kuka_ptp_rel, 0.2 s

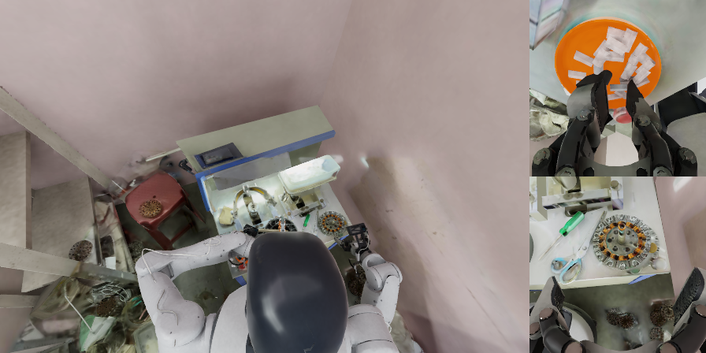R joints -109 -78 124 -134 -52 -29 62, 352 -346 153, 78 21 -59, 27 -96 1, 121. L joints 36 -51 -11 -113 32 48 -82, 274 117 26, -1 -1 -100, -40 -92 1, 14. Camera 71 47 1184, 48 -1 -88, 1 -100 2

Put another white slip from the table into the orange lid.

L: PTP_REL {A1 -1.22, A2 0.10, A3 1.30, A4 0.01, A5 -1.13, A6 0.50, A7 0.84}
L: GRIP(0.0)
